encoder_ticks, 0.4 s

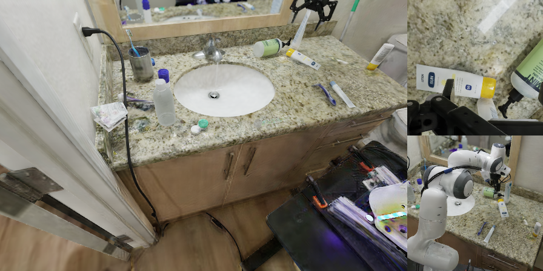R joints -10 22 -10 -97 7 121 40, 636 -203 165, 4 3 -100, 90 43 5, 88. Camera 144 570 509, 51 -34 -79, -52 -86 3
1940,2300,1930,942,2131,3430,2507,88

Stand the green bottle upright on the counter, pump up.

1946,2458,1922,1220,2157,3288,2713,88
